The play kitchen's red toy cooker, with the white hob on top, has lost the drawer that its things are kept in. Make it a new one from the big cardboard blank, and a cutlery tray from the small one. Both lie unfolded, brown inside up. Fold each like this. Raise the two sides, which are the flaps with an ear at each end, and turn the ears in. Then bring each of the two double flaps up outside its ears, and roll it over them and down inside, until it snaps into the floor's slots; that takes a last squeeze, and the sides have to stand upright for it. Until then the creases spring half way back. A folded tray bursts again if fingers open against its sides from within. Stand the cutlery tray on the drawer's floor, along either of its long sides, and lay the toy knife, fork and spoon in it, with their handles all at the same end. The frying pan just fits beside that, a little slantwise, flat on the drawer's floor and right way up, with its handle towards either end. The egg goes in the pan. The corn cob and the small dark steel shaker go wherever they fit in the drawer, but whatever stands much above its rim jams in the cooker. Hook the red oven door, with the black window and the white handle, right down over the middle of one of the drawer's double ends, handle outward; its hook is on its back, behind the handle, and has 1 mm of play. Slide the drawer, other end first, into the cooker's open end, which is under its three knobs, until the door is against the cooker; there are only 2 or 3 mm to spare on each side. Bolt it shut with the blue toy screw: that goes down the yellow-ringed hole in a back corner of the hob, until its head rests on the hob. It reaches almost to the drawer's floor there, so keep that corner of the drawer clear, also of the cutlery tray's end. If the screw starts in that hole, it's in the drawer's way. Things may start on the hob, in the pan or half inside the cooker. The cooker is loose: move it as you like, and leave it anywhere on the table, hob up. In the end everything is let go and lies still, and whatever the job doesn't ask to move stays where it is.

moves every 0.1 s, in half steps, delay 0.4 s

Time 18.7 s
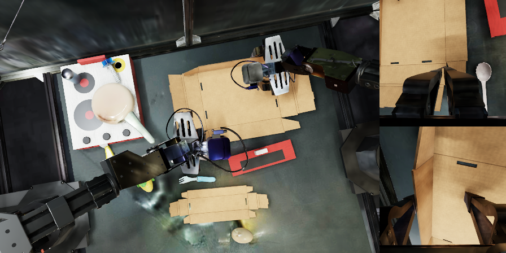C586 R550690307467592519524528407063 L511675260546584530486474595000

R542554473489496482500 L488526563495500505500
R542554473489496482500 L484528574495500505500
R544554474489498482500 L482528560495498503500
R544554474489498482500 L485528558
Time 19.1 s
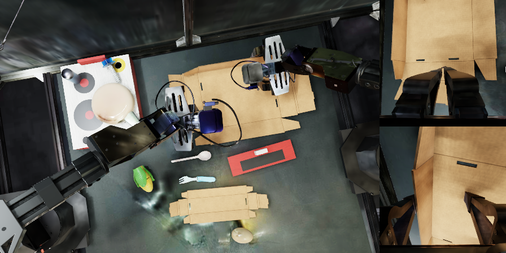C586 R550690307467592519524528407063 L507671273546583531484474595000

R544554474489496482500 L488528563
R542554473489498482500 L484528574495498503500
R544554474489496482500 L485526558495498503500
R542554473489496482500 L485530556495498503500
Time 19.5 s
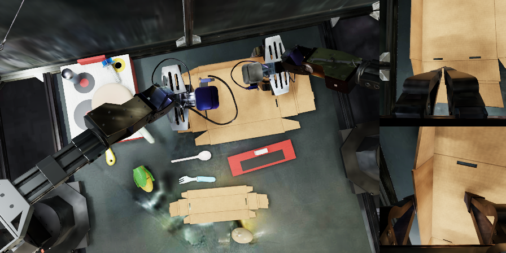C586 R550690307467592519524528407063 L505671285546583531484474595000

R542554473489498482500 L488532565
R542554473489498482500 L486532573495500503500
R542554473489498482500 L485532556495500503500
R542554473489496482500 L491558535495500503500
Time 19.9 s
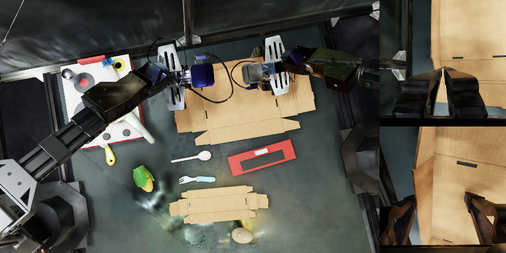C586 R550690307467592519524528407063 L503671297546583531483474595000

R542554473489496482500 L499586518
R542554473489496482500 L504600513
R542554473489496482500 L502578509
R542554473489496482500 L503558482
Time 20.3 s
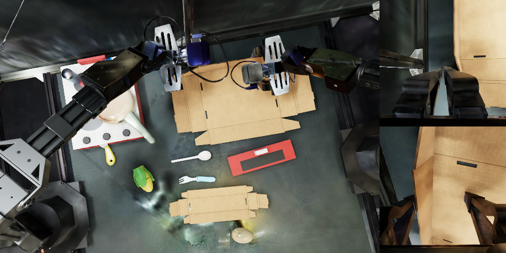C586 R550690307467592519524528407063 L501672309545583531483473595000

R542554473489496482500 L507542463
R542554473489496482500 L507540452
R542554473489496482500 L514526450
R542554473489496482500 L514514458
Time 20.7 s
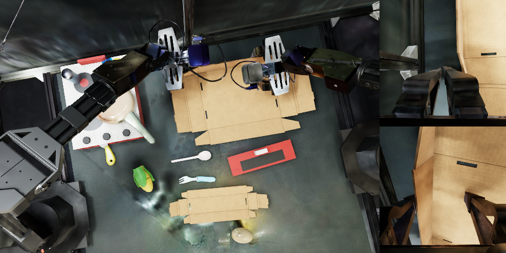C586 R550690307467592519524528407063 L501683311545584531484474595000

R542554473489496482500 L512512461
R542554473489496482500 L511512463
R542554473489496482500 L511512465
R542554473489496482500 L510514467
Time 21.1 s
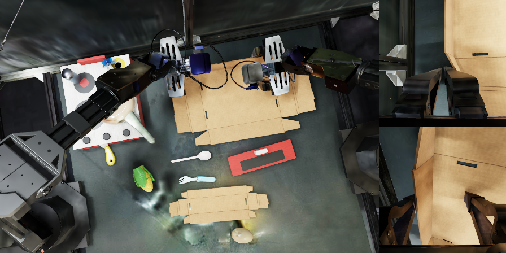C586 R550690307467592519524528407063 L502686307545584531484474595000

R542554473489496482500 L510514467
R542554473489496482500 L508514469
R542554473489496482500 L507514475
R542554473489496482500 L502514478
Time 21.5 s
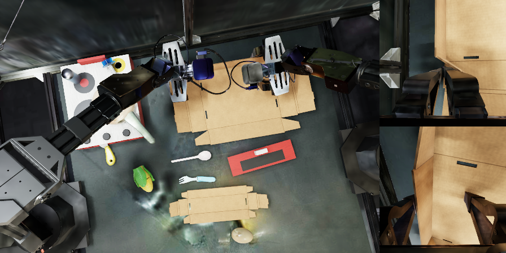C586 R550690307467592519524528407063 L504685304545584531483474595000

R542554473489496482500 L501514482
R542554473489496482500 L501514484
R542554473489496482500 L501516484
R542554473489496482500 L501516484
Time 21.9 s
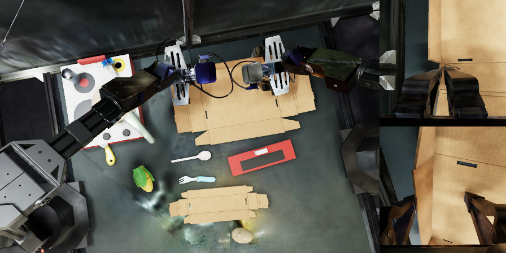C586 R550690307467592519524528407063 L505685301545584531484474595000

R542554473489496482500 L501514486
R542554473489496482500 L500510492
R542554473489496482500 L498506498
R542554473489498482500 L498506498
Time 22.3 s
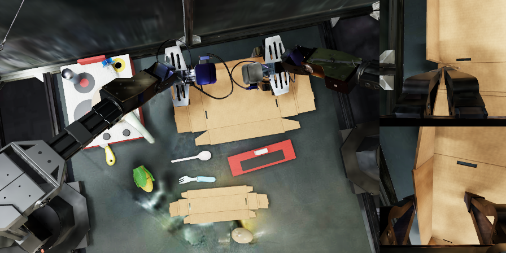C586 R550690307467592519524528407063 L505685301545584530484474595000

R542554473489496482500 L500504500
R544554474489498482500
R544554474489498482500 L480468490495498505500
R544554474489498482500 L459434480489498512500
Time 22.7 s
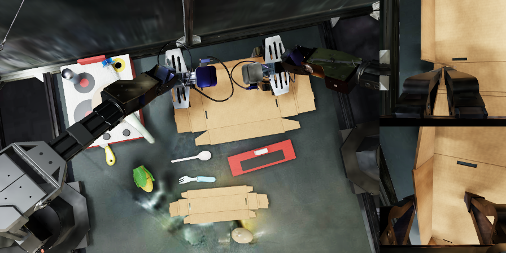C586 R550690307467592519524528407063 L505686299545584530484475595000

R544554474489498482500 L446434463491496513500
R544554474489498482500 L442456452494498511500
R542554473487498481500 L441476448494498511500
R542554473487498481500 L442488444494498509500
R544554474489496482500 L442492440495498507500
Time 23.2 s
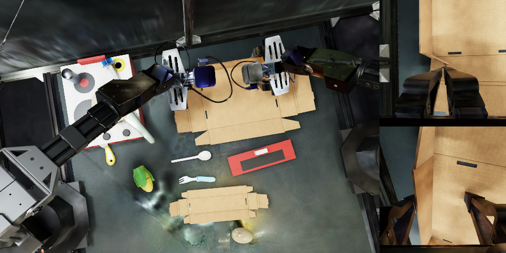C586 R550690307467592519524528407063 L502681296541588526484478596000

R544554474489498482500 L446494441497500506500
R544554474489498482500 L462524456
R544554474489498482500 L475556471
R542554473487498481500 L483566481
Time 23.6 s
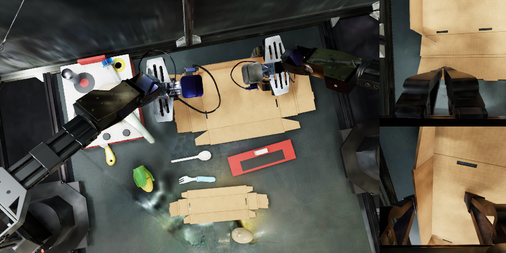C586 R550690307467592519524528407063 L492676287535591524484481597000

R542554473487498481500 L496558489
R544554474489498482500 L507552495
R544554474489498482500 L530532504
R542554473487498481500 L549518508
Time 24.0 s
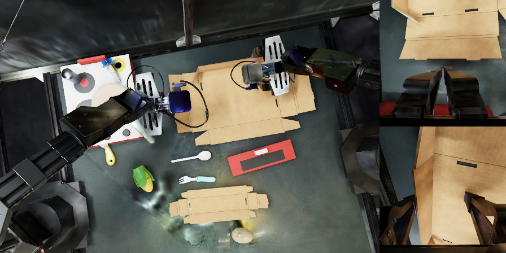C586 R550690307467592519524528407063 L486680279534591524483481597000

R542554473487498481500 L563484512
R541554475489498482500 L564460514
R541554475489498482500 L569450513
R542554473487498481500 L570452516
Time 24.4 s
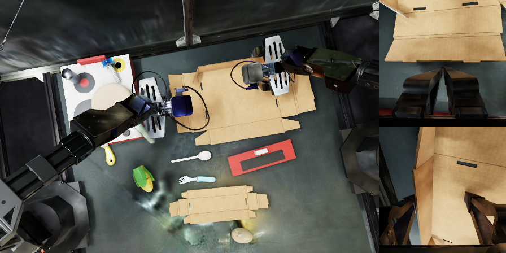C586 R550690307467592519524528407062 L488686279534591523483482597000

R542554473487498481500 L538458501500486500500
R541554475489496482500 L504460489498470498500
R541554475489498482500 L490460478501464496500
R544554474489498482500 L488460467503462494500
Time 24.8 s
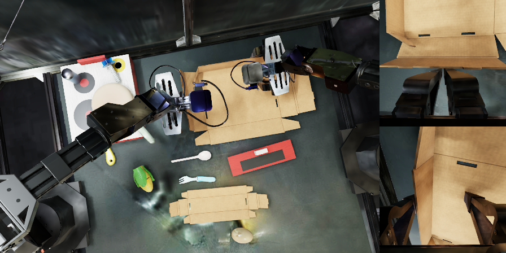C586 R550690307467592519524528407062 L499679280534591523484482597000

R542554473487498481500 L496478456503462496540
R542554473487498481500 L509490453503464496540
R541554475489498482500 L515500452505464497540
R541554475489498482500 L517502452505464495534
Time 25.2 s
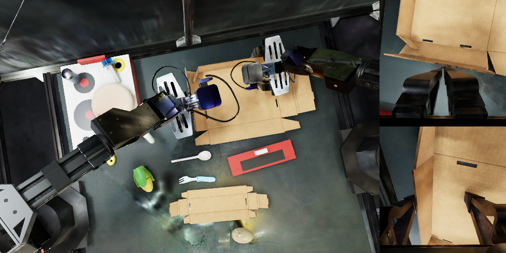C586 R550690307467592519524528407062 L501673278531591528464484592000

R542554473487498481500 L519502453505464495521
R542554473487498481500 L519504455505464495509
R541554475489498482500 L517506456505464495500
R541554475489498482500 L517508456507466495500
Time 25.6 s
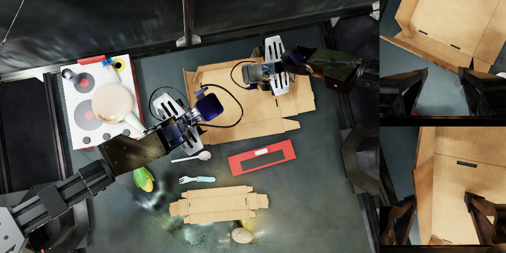C586 R550690307467593519524528407062 L503671269526590535440486579049

R542554473487498481500 L517512456507466493500
R542554473487498481500 L517516456507466493500
R541554475489498482500 L516528460507466495500
R541554475489498482500 L512538468507468495500
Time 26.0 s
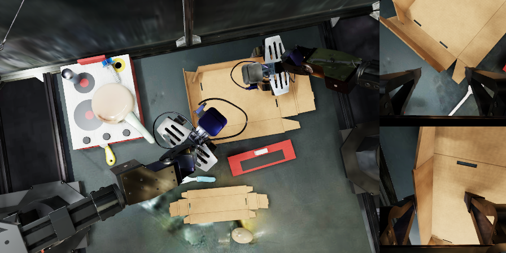C586 R550690307467593519524528407062 L507670260522588543421490561063

R542554473487498481500 L507530483506478499500
R542554473487498481500 L505530497506488501500
R541554475489498482500 L501530506506492501500
R541554475489498482500 L498532508504494503500
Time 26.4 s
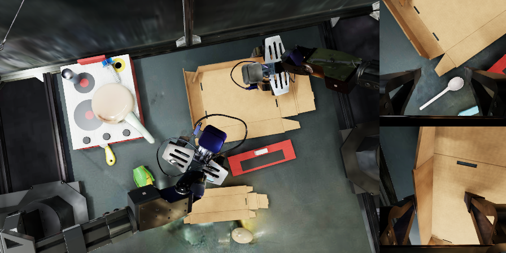C586 R550690307467593519524528407062 L511672251518585550408496540063

R542554473487498481500 L499532506504496503500
R542554473487498481500 L497530504
R541554475489498482500 L497530504503498505500
R541554475489498482500 L495530503503498505500
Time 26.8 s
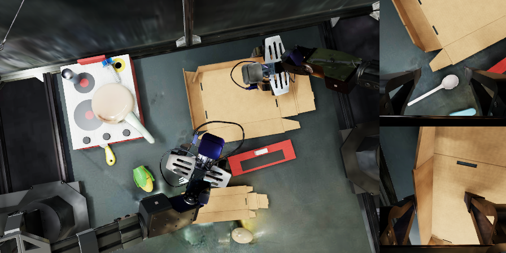C586 R550690307467593519524528407062 L512676249515584553405498530063

R542554473487498481500 L493530505503498505500
R542554473487498481500 L495524505
R541554475489498482500 L493518505
R541554475489498482500 L493514505
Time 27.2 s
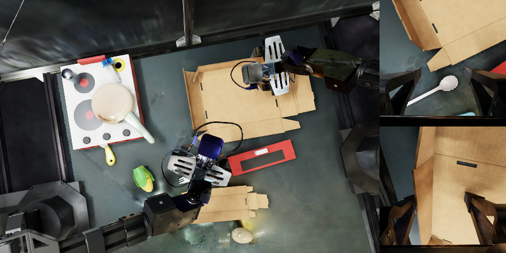C586 R550690307467593519524528407062 L512679249515583554404499527063

R542554473487498481500 L493514503
R542554473487498481500 L493514505
R541554475489498482500 L493514505
R541554475489498482500 L495510503
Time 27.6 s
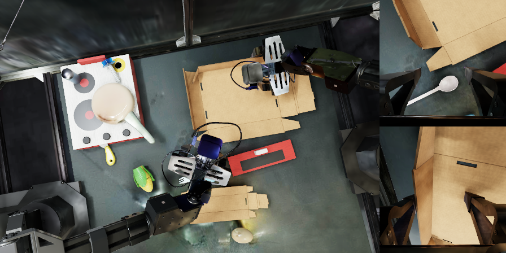C586 R550690307467593519524528407062 L512681249515583554404500526063

R542554473487498481500 L497506504
R542554473487498481500
R541554475489498482500
R541554475489498482500
R542554473487498481500
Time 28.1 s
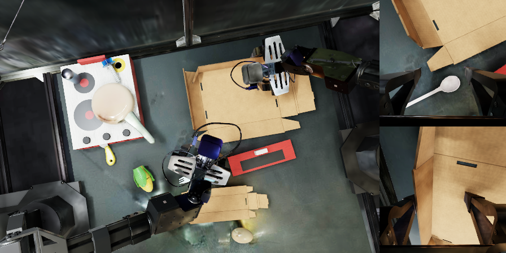C586 R550690307467593519524528407062 L512683249513583555404498527063

R542554473487498481500 L498516502
R541554475489498482500 L496528501
R541554475489498482500 L494534499
R542554473487498481500 L494530501
R542554473487498481500 L496520501
R541554475489498482500 L500516500
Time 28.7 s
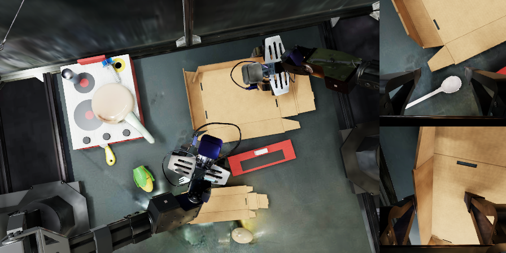C586 R550690307467593519524528407062 L511684249513583555404497527063

R541554475489498482500 L500516502
R542554473487498481500 L500518502
R542554473487498481500 L500518500
R541554475489496482500 L500516500
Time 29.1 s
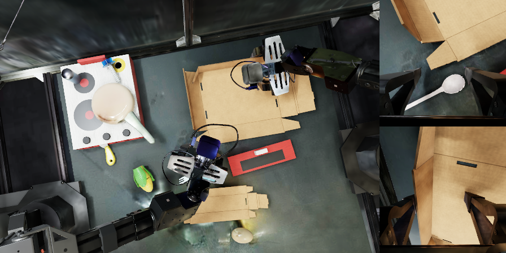C586 R550690307467593519524528407062 L511689249513583555404497528063

R541554475489498482500 L500514502
R542554473487498481500 L500508502
R542554473487498481500 L500504500
R541554475489498482500 L498504500
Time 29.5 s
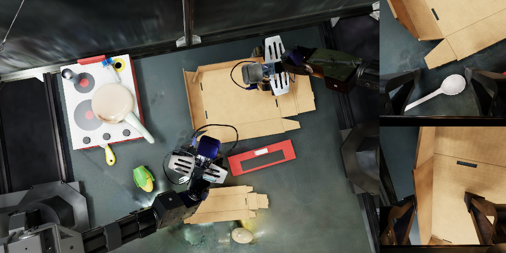C586 R550690307467593519524528407062 L511691249513583555404497527063

R541554475489498482500 L498506500
R542554473487498481500 L498506500
R542554473487498481500 L498504500
R541554475489498482500 L498504502
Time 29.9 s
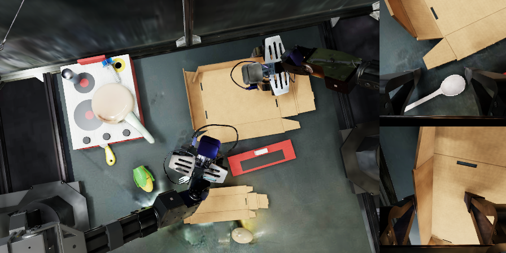C586 R550690307467593519524528407062 L511692249513582555404497528063

R541554475489498482500 L498504502
R542554473487498481500 L510502502
R542554473487498481500 L524498505
R542554473489498484500 L531496506
R544554474489498482500 L533492506
R542554473487498481500 L529482508
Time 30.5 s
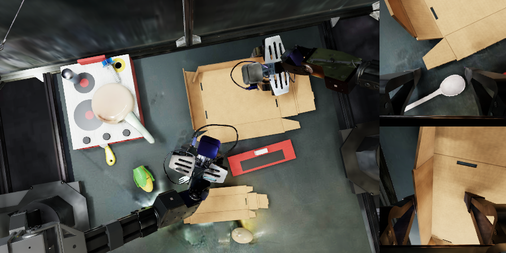C586 R550690307467593519524528407062 L512692249513582555404497527063

R544554474489498482500 L531474510
R542554473489498484500 L540464516
R542554473487498483500 L547456519501502494500
R540554473487498483500 L553452522503502493500
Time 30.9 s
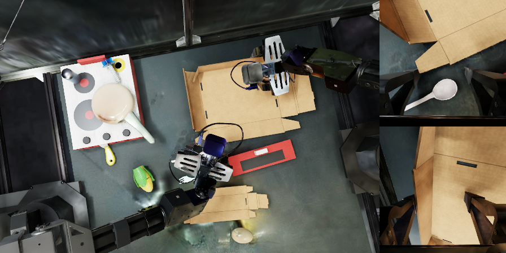C586 R550690307467593519524528407062 L514692250511583555403496526064

R540554473489498484500 L548458524503500493500
R540554473489498482500 L507464507
R540554473489498482500 L468468496
R540554473489498482500 L445474489
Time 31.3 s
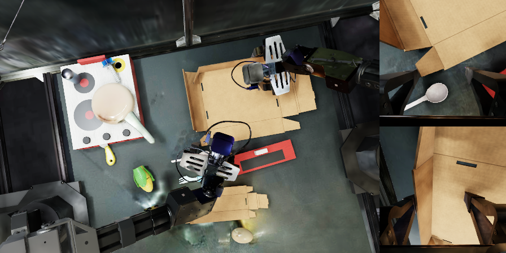C586 R550690307467593519525528407062 L519689251511583554404495527065

R540554473489498484500 L443478487
R540554473489498484500 L455484489
R540554473489498484500 L473496495
R540554473489498482500 L486506497
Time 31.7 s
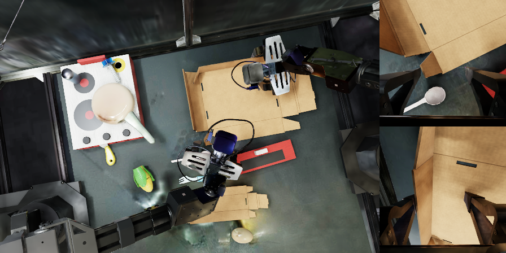C586 R550690307468593519525528407062 L518687251511583555404495527065

R540554473489498482500 L492510498
R540554473489498484500 L496506499
R540554473489498484500 L498508502
R540554473489498484500 L500510502
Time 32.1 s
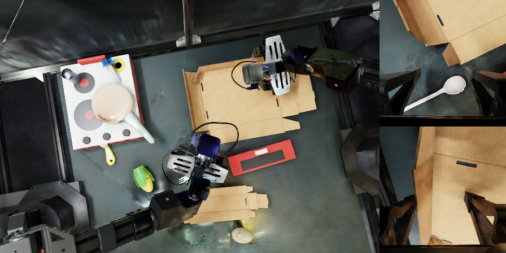C586 R550690307467593519525528407062 L510687250512583555404496526065

R540554473489498484500 L500512502
R540554473489498484500 L500514502
R540554473489498484500 L500510502
R540554473489498482500 L502506502
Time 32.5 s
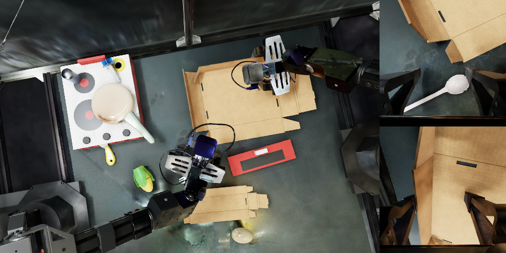C586 R550690307468593519525528407062 L509690249513582555404497527065

R540554473489498482500 L500506502
R540554473489498484500 L502504502
R540554473489498484500
R540554473489500484500
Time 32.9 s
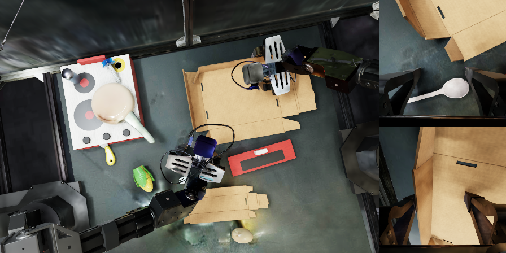C586 R550690307467593519525528407062 L509692249513582555404498527065

R537552475489498484500 L498504502
R540554473489498484500 L498504502
R540554473489498484500 L498504502
R540554473489498484500 L498504502
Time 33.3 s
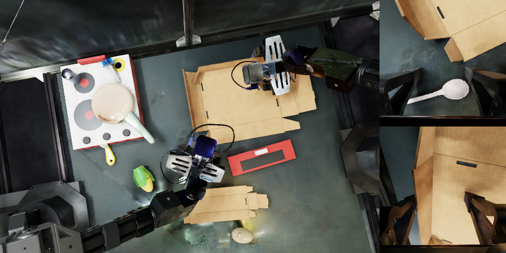C586 R550690307468593519525528407062 L510692250514582555404498527064

R540554473489498482500 L498504502
R540554473489498482500 L509496504502486500493
R540554473489498484500 L519488506506474501493
R540554473489498484500 L528482512512464500490
R540554473489498484500 L534478515516462499493
R540554473489498484500 L533480517517464495490
R540552473489498484500 L535480517518466493493
R540554473489498482500 L529482518518468489489
R539552475489500484500 L525482517519468487491
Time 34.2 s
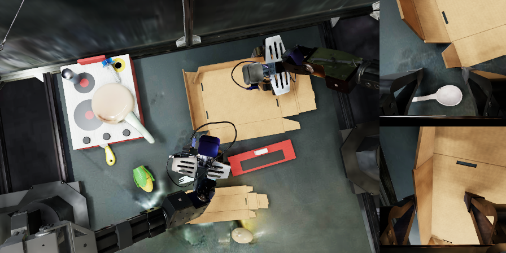C586 R550690307468593519525528407062 L512692251503580560401496511054

R540554473489498484500 L521482508514480490460
R540554473489498484500 L518482503507492495461
R540554473489498484500 L515482499503500496476
R539552475489498484500 L513484498503502496495
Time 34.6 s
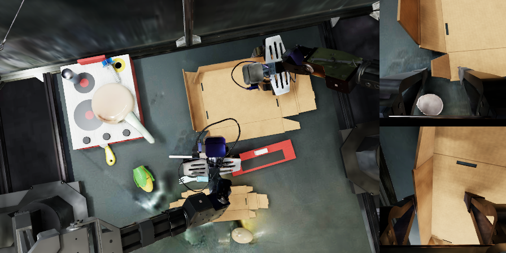C586 R550690307468593519525528407062 L515691255491574567401499488041

R539552475489498482500 L507486497
R539552475489498482500 L507486497
R539552475489498484500 L506484501485500495500
R539554475489498482500 L506480503469500492498
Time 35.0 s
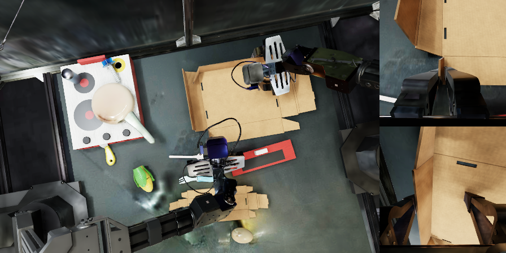C586 R550690307467593519525528407062 L517691256489571570402502482002

R539552475489498482500 L505480507460500488498
R539554475489498484500 L504480509456498485499
R539554475489498484500 L504480511456498485498
R539552475489498484500 L504482511454498485499
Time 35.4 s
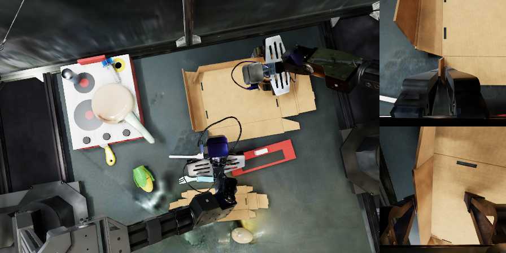C586 R550690307467593519525528407062 L517690256489574566402501482002

R539552475489498482500 L504482513456496485498
R539552475489498484500 L505482515456496485498
R539554475489498484500 L503486517456496487499
R539552475489498484500 L502486519454494487498
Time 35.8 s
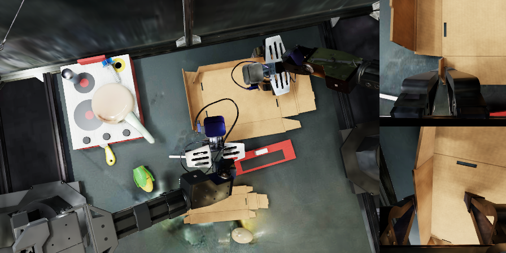C586 R550690307467593519525528407062 L517689257493589544402500483002

R539552475489498482500 L502488519456494487498
R539552475489498482500 L502490521456494487498
R539552475489498484500 L502492523456494487499
R539554475489498484500 L502494523456494487499
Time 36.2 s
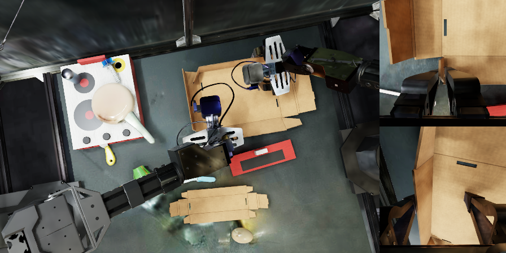C586 R550690307467593519525528407062 L517687258497598518402501483002

R539552475489498484500 L502496519471494490499
R539552475489498484500 L501498516487496493498
R539552475489498482500 L501498515497496495514
R537552475489498482500 L501498515501496496511
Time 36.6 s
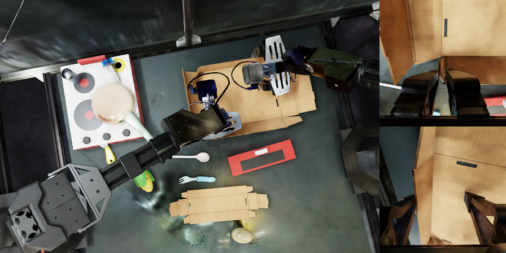C586 R550690307467593519525528407062 L516686259502600490402500482002

R540554473489498482500 L503498515501496496507
R539554475489498482500 L504498513
R540554473489498484500 L502496511
R540554473489498484500 L501496506
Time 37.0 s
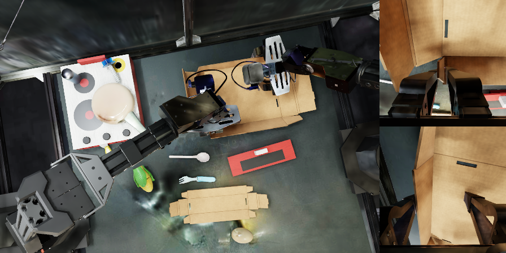C586 R550690307467593519525528407062 L516686260504598481402500481008

R539552475489498484500 L503496494516504503500
R539552475489498484500 L505496487531506506500
R539552475489498484500 L507492477534508503505
R539552475489498484500 L510486469531512498505
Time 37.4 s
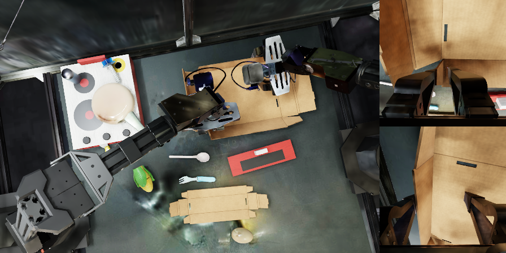C586 R550690307468593519525528407062 L516686261505598482402501480012

R539552475489498484500 L505486474527510497500
R539552475489498482500 L500486480525508497500
R537552475489498484500 L497486475531512496509
R540554473489498482500 L496482467540518495509
